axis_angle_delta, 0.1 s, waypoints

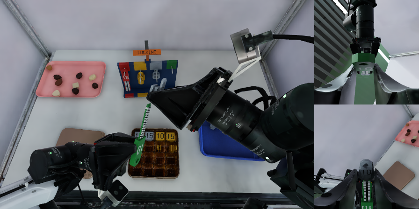R 200 -27 474, 60 79 6, 61 -41 -68, 23. L 130 21 379, -21 -91 35, 62 -41 -67, 26. Camera 27 -23 737, 49 1 -87, 1 -100 0

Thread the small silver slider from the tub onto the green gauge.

right position: 0.1 0.1 -0.2; rotation: -0.61 0.79 -0.09 0.7; gripper: 0.0
left rotation: 0.28 0.74 -0.61 0.7; gripper: 0.0
